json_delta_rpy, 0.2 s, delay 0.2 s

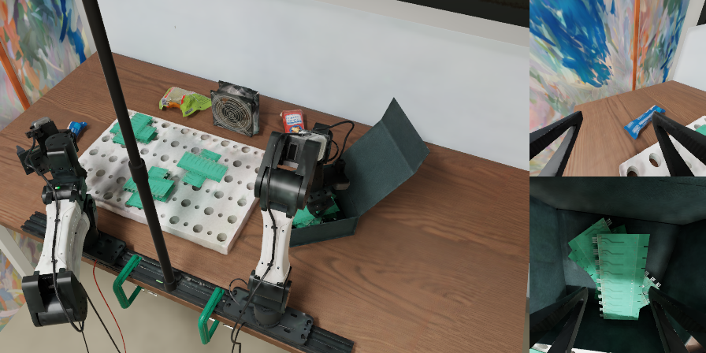R 331 -236 62, 12 -5 -99, -71 -71 -5, 80. L 121 445 207, 36 93 -6, 93 -36 -6, 91. Camera -445 -429 1050, 61 26 -75, 40 -92 1

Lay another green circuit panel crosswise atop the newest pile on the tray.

{"right": {"position": {"x": 0.2, "y": 0.1, "z": -3.7}, "rotation": {"roll": -0.2, "pitch": 0.2, "yaw": -0.2}, "grip": 0.87}}
